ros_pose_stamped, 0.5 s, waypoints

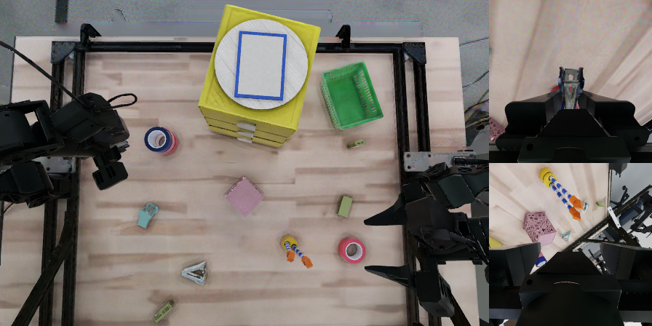R -100 -218 248, -19 74 -65, -80 27 54, 78. L 89 280 93, 9 -19 -98, 90 44 0, 19. Camera 1 3 699, 8 -2 -100, 0 -100 2
right_pose: {position: {x: -0.1002, y: -0.2181, z: 0.2476}, orientation: {x: -0.447, y: 0.789, z: 0.406, w: 0.111}}
right_gripper: {position: 0.0783}
left_pose: {position: {x: 0.0893, y: 0.2800, z: 0.0932}, orientation: {x: 0.526, y: 0.844, z: -0.057, w: 0.089}}
left_gripper: {position: 0.0193}

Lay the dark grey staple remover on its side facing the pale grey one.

right_pose: {position: {x: -0.1003, y: -0.2180, z: 0.2476}, orientation: {x: -0.447, y: 0.789, z: 0.406, w: 0.111}}
right_gripper: {position: 0.0790}
left_pose: {position: {x: 0.0879, y: 0.2750, z: 0.1789}, orientation: {x: 0.526, y: 0.844, z: -0.057, w: 0.089}}
left_gripper: {position: 0.0000}
